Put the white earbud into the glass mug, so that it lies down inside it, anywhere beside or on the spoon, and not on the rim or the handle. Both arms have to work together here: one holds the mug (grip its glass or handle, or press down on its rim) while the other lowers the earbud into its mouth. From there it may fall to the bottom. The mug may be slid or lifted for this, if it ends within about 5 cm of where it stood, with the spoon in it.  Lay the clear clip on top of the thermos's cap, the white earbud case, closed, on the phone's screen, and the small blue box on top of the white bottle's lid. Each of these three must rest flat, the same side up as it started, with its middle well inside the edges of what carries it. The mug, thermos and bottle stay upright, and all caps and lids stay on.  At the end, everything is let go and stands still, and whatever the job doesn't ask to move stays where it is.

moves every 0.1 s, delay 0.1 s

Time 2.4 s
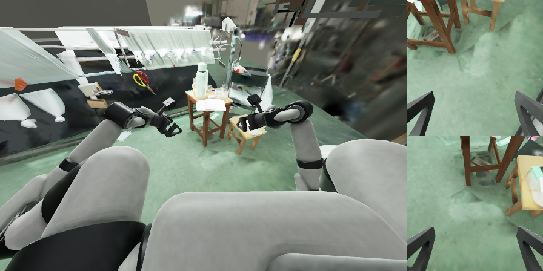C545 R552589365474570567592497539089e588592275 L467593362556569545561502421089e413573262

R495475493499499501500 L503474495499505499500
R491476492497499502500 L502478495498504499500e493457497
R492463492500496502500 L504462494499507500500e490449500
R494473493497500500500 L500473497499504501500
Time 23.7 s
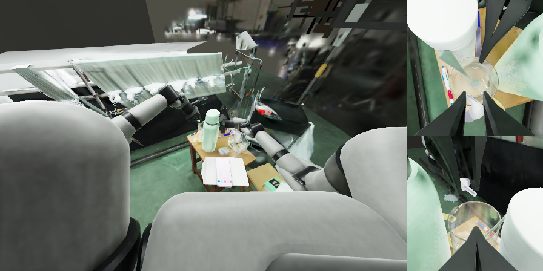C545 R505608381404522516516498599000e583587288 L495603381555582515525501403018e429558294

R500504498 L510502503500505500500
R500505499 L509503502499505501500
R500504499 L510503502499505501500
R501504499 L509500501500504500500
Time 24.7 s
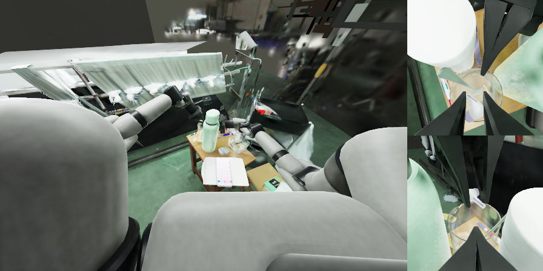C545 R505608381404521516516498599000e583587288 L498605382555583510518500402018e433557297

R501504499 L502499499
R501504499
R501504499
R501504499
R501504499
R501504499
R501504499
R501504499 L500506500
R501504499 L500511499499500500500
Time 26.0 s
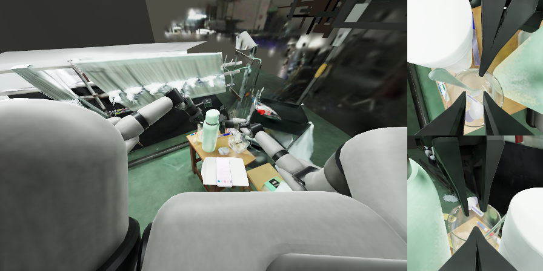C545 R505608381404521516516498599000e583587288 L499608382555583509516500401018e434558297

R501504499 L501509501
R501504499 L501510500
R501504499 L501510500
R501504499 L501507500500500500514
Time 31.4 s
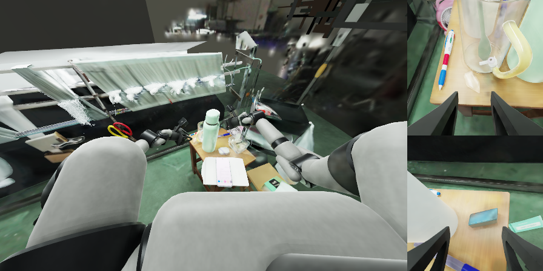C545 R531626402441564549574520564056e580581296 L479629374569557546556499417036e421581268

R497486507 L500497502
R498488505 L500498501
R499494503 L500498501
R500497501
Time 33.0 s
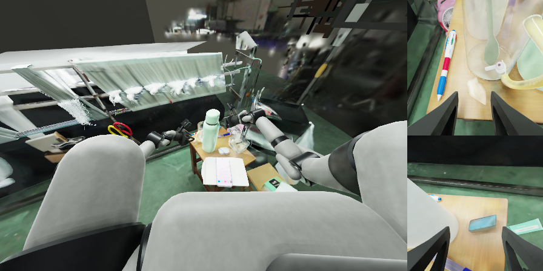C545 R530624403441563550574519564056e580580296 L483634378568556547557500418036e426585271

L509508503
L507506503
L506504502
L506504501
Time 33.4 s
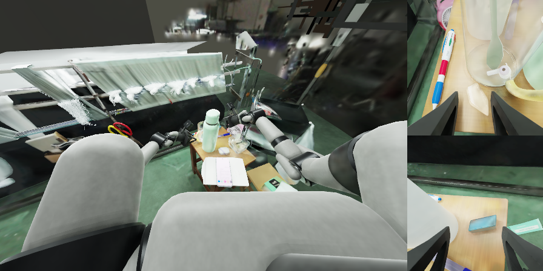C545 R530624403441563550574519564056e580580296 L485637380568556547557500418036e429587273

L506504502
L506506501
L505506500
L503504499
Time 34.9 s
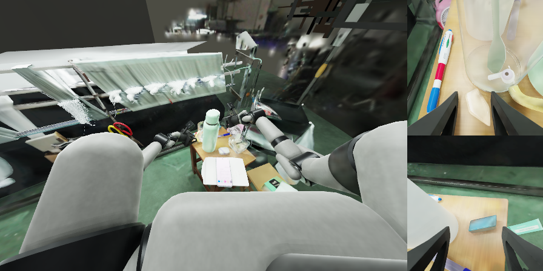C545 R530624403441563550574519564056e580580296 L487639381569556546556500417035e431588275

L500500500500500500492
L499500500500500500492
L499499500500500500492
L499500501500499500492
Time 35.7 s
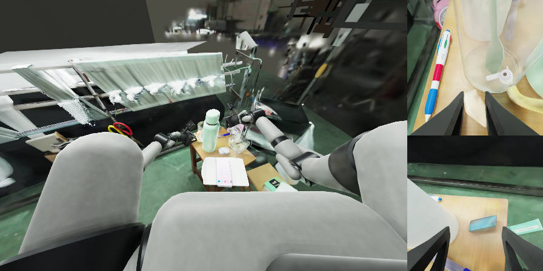C545 R530624403441563550574519564056e580580296 L488639381569556546555500417023e431587275

L495487498
L493483497
L490483498
L492490498
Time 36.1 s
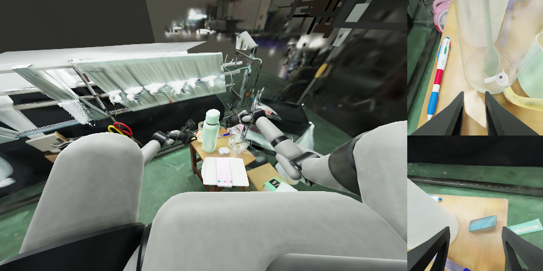C545 R530624403441563550574519564056e580580296 L487634380570555545555499416023e429586274

L495497499
L497500500
L497500500
L497500500
L497499500
L498499500
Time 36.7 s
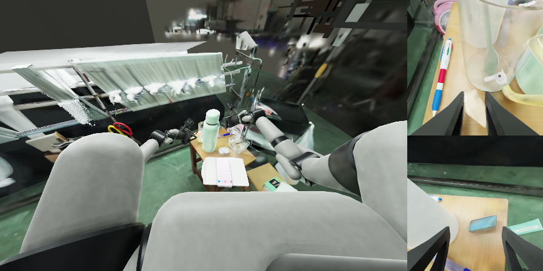C545 R530624403441563550574519564056e580580296 L486633379570555545555499416023e428585274

L498499501
hold
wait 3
L496480496
L491462493
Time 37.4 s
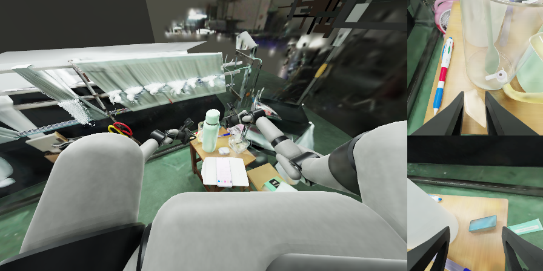C545 R530624403441563550574519564056e580580296 L486632379570555545555498416023e427585273

L492449494
L495447496
L502445495
L503443497
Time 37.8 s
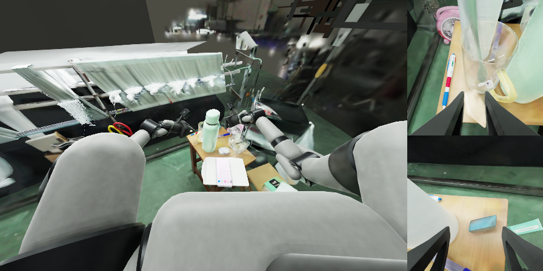C545 R530624403441563550574519564056e580580296 L484613376570555545555498417023e421578272

L507445496
L510445495
L515445494502500501500
L518446495
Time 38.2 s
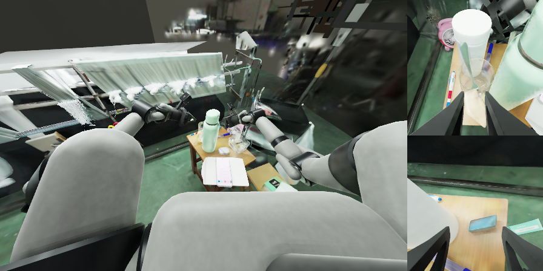C545 R530624403441563550574519564056e580580296 L487592374570556545556498417023e418572274

L527449493
L534450492
L538463490
L537478489
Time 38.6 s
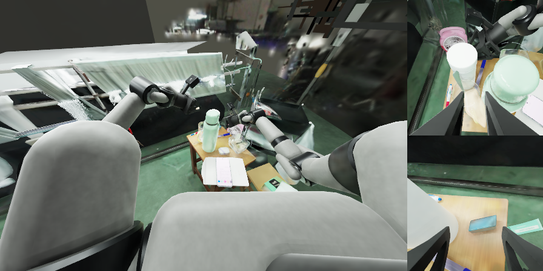C545 R530624403441563550574519564056e580580296 L496574372568556547557500418023e421568281

L533489489
L524491493
L519495495e505496507
L516502495e502496504
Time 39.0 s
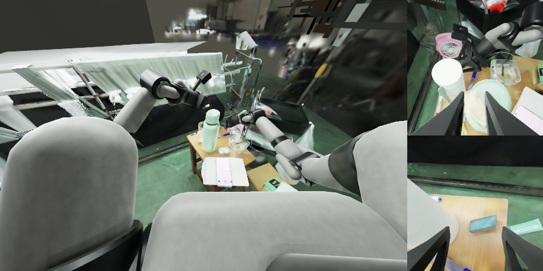C545 R530624403441563550574519564056e580580296 L506570368568556547556500417023e426570287

L514505495
L509504499
L508501499
L506501500
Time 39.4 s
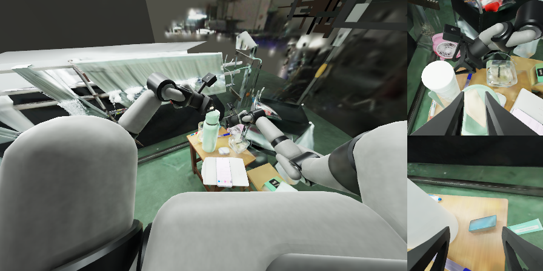C545 R530624403441563550574519564056e580580296 L511572367569556546556500417022e427570287

L503504500e496495499
L503507500e495495497
L499506500
L499504502
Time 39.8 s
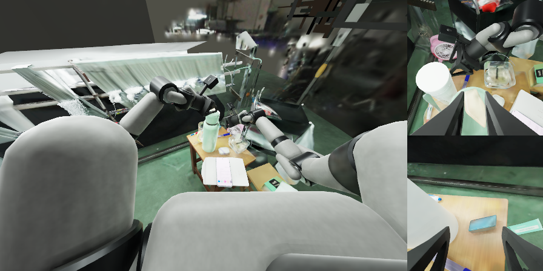C545 R530624403441563550574519564056e580580296 L512574366569556546555499417022e427570287

L501504501
L501504501500499500523
L500503501500499500523
L501501500500500500514e498496500
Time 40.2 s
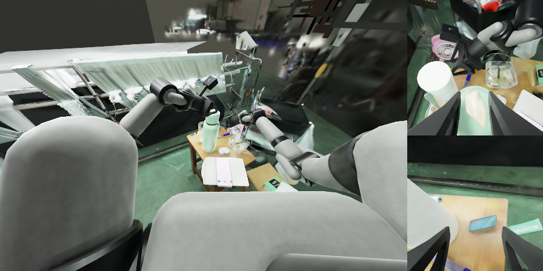C545 R530624403441563550574519564056e580580296 L512574367569555547556500417037e426570287

L502501499e498495500
hold
L501498501
L501498501
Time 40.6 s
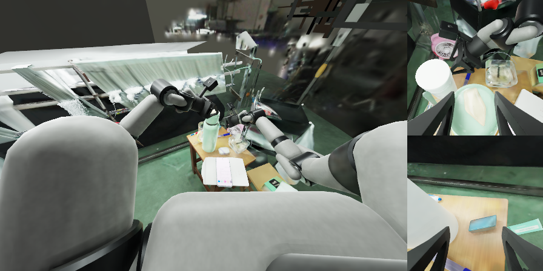C545 R530624403441563550574519564056e580580296 L512576366569556546556500417044e426570286

hold
hold
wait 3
R496512507499499500500 L499494499
R491525513 L497488499
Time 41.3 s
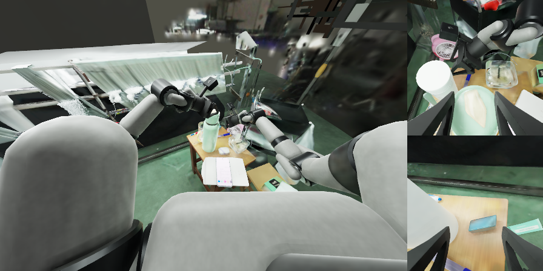C545 R530624404441563550574519564056e579580297 L512575367569555546556500417044e426569286

R491520509 L497489499
R488514505 L493480497
R491513508 L491471493
R495511505 L493475496e493483502
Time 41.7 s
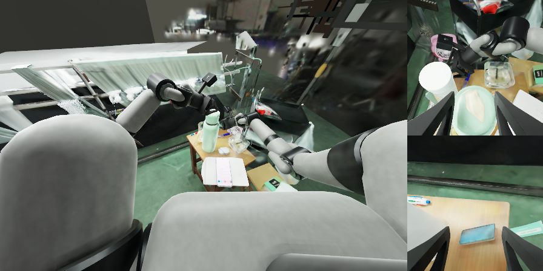C545 R527632408441563549574519565056e573578301 L510569366569555546556499417044e425567287

R497506502 L487484490e486484493
R499502503 L477486484
R499503503 L472485483
R499503501 L483496487
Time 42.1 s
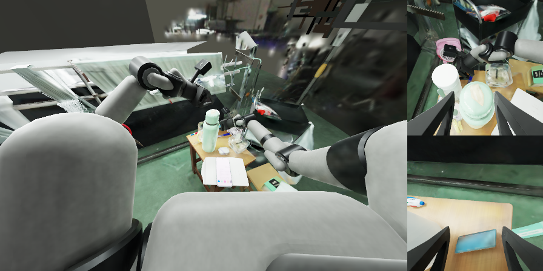C545 R526635409440564549574519565056e570578302 L504559362569554548557501418044e420561285

R499502502 L495505492
R499501503 L500505496e496494497
R500501502500500499495 L501503496e496493497
R500499501500500499495 L501501498
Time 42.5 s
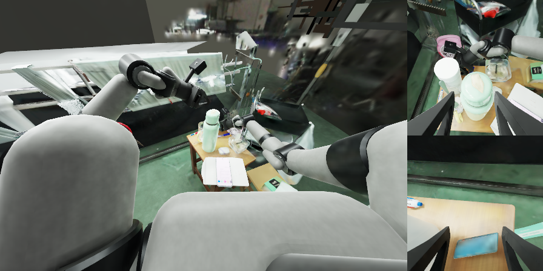C545 R525636409441564549574519565056e569577303 L501560360569555547556500417044e417560282

R501499501500500500492 L501498499
R501500500500500500492
R501501500500500500492
R501500500500500500492
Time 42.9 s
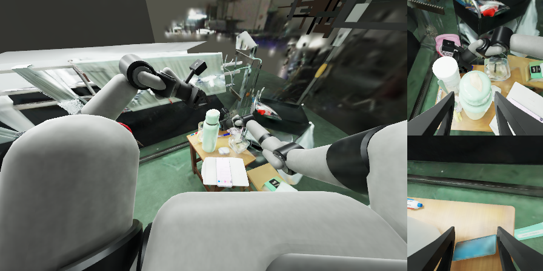C545 R525636410441564549574519565045e568577303 L501560360569556547556500417044e417559281

R501500500500500500492
R501500500500500500492
R501500499500500500495
R501500499500500500506
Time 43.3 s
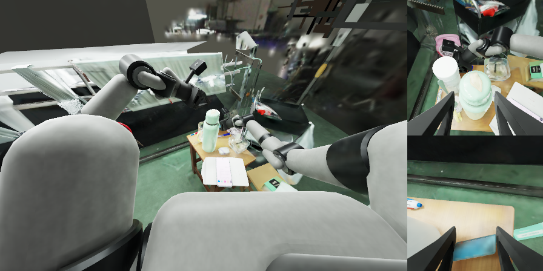C545 R525636410441564549574519565043e568577303 L501560360569556547556500417044e417559281

R500491499
R500484499
R500481500
R500490500
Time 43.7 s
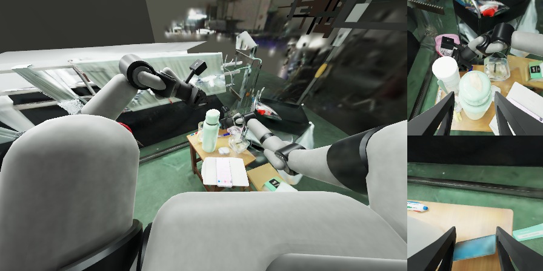C545 R525632410440563549574520565043e570577303 L501560360569556547556500417044e417559281

R500491500
R500490499 Le496491498
R500489500 Le495489497
R499490500 L498500501
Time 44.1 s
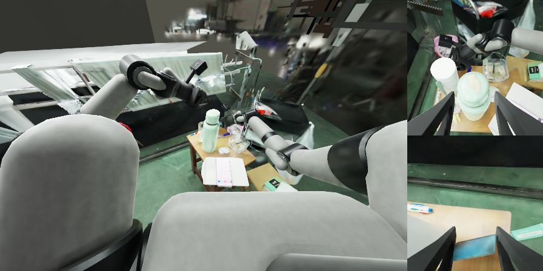C545 R526629410440563549574520565043e571577302 L501560359569555546556500417044e416558281

R499491500
R499491500
R499490500
R499493500
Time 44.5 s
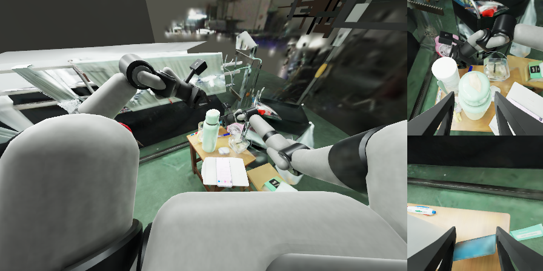C545 R526626409440563549574520565043e572576302 L501560359569556546556500417044e416557281

R499496500 Le497493498
Le497493498
hold
hold
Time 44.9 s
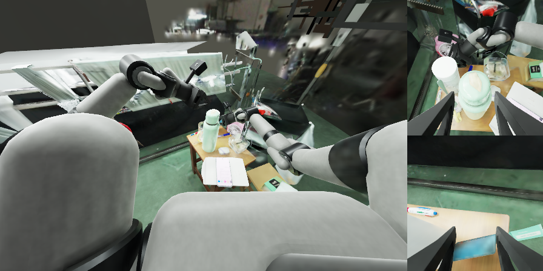C545 R526625410440563549574519565043e572576302 L501560359569556546556500417044e415555280

hold
hold
hold
hold
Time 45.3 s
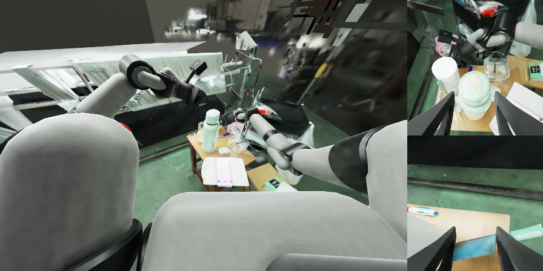C545 R525625409440563549574519565043e573576302 L501560359569556546556500417044e415555280

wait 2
R505476501
R510453501
R510435504
R509434503
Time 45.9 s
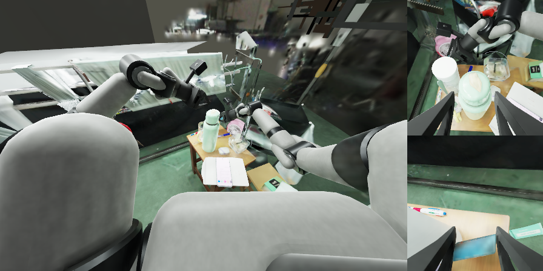C545 R526614408440564548573520565043e576573303 L501560359569556546556500417044e415555280

R499441496
R491444490
R480460486
R475475485
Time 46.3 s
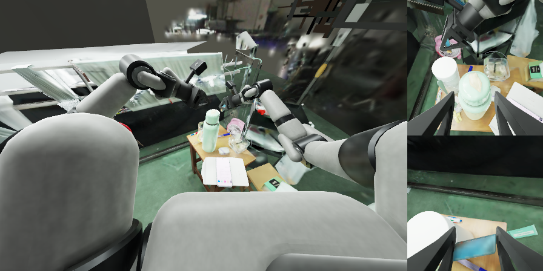C545 R525591406441564549574519565043e579568304 L501560359569556546556500417044e415555280

R473487484
R481495488
R486502491
R487507491
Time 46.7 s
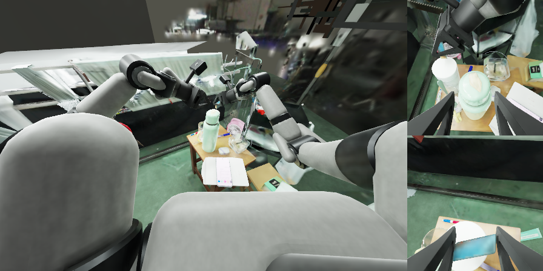C545 R516585400441564549573518566043e575570305 L501560359569556546556500417044e415555280

R485510490
R487507492
R490505494
R494508497
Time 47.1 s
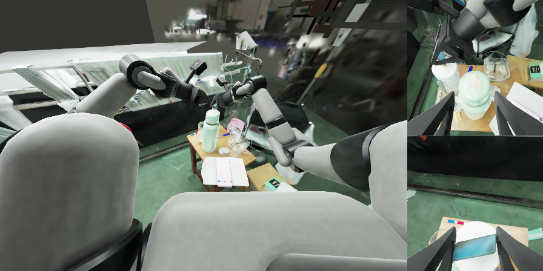C545 R512586398441564550574518565043e573574303 L501560359569556546556500417044e415555280

R497510499
R499511499e505500498
R500509500e505499498
R503510500
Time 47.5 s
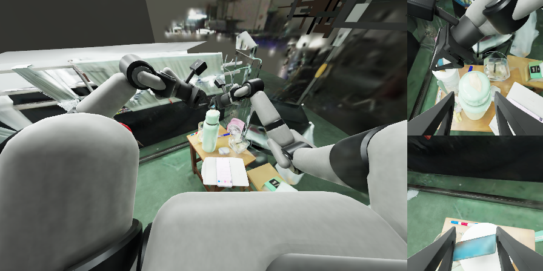C545 R509589396440563549573519566043e573575303 L501560359569556546556500417044e415555280

R503508502
R502506502500500500523
R502506501500500500523
R502505501500500500515
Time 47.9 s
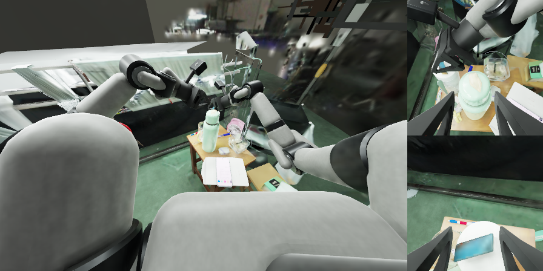C545 R510590396440563549573518566050e574575303 L501560359569556546556500417044e415555280

R501503501
R501503500
R501503500
R501503500
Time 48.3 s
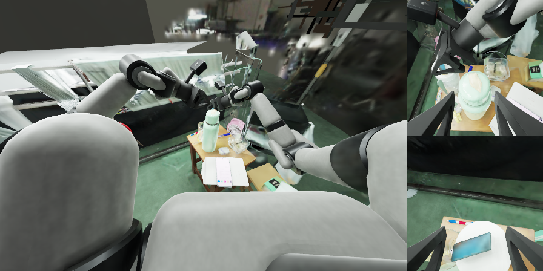C545 R510590397440563549573518566065e574575302 L501560359569556546556500417044e415555280

R501502500
hold
hold
hold
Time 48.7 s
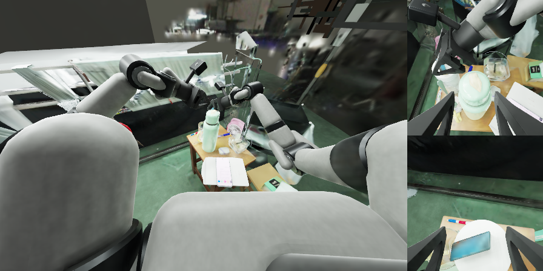C545 R510591397440563549573518566065e574575302 L501560359569556546556500417044e415555280

R502493498
R504487497
R512476491
R519466487500501500500
R527479485501503499500
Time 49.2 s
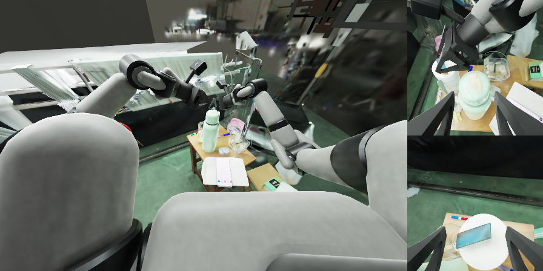C545 R513586394440564548573519566065e576575301 L501560359569556546556500417044e415555280

R529500483501504498500
R529514480499504498500e523510480
R527520479498505498512e520513478
R525517479500506497512
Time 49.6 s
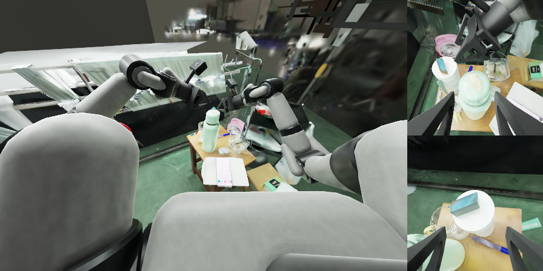C545 R524586387444565551577518562067e583579296 L501560359569556546556500417044e415555280

R521519478500506497507
R514525475498507497500
R513526475499509497500
R508526475499508498500e495526473
